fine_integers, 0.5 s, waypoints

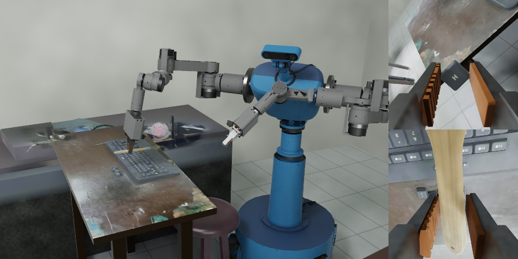R 691 -507 102, 16 -13 -98, 69 72 1, 19. L 621 -115 176, 57 -51 -64, -82 -25 -52, 22. Base. Camera 2053 427 784, -85 -40 -34, -43 90 0
69147,-50694,10198,10950,27304,-976,1904,62149,-11453,17588,-20950,19191,-13228,2158,0,0,0

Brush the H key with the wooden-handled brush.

69871,-39826,11136,14829,25589,1302,1535,62152,-11438,17584,-20976,19175,-13202,1754,0,0,3
